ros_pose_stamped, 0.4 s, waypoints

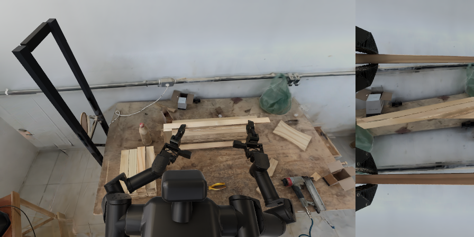R 642 -474 321, 100 -9 -1, 1 0 100, 16. L 604 -30 320, 91 -42 -1, -1 0 -100, 16. Camera -126 15 1308, 63 0 -78, 1 -100 1
right_pose: {position: {x: 0.6417, y: -0.4742, z: 0.3207}, orientation: {x: 0.526, y: 0.479, z: 0.475, w: 0.518}}
right_gripper: {position: 0.0164}
left_pose: {position: {x: 0.6042, y: -0.0301, z: 0.3199}, orientation: {x: -0.383, y: 0.598, z: -0.595, w: 0.378}}
left_gripper: {position: 0.0161}

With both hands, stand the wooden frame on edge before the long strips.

right_pose: {position: {x: 0.6423, y: -0.4744, z: 0.3131}, orientation: {x: 0.525, y: 0.478, z: 0.476, w: 0.519}}
right_gripper: {position: 0.0000}
left_pose: {position: {x: 0.6044, y: -0.0304, z: 0.3124}, orientation: {x: -0.382, y: 0.598, z: -0.595, w: 0.378}}
left_gripper: {position: 0.0000}
